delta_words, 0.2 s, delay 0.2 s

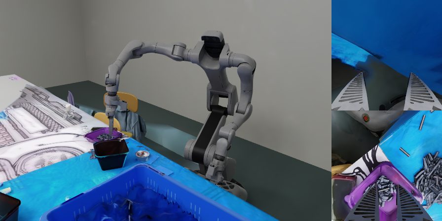R -349 763 1704, -9 99 -5, 9 -4 -100, 48. L 241 1065 1409, -30 87 -39, -83 -4 55, 119. Base. Camera 826, 0 34 94, 100 0 0

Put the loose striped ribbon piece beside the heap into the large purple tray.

R right 55 up 14 near 32 cw 21 tipright 3 close 2 B500500500
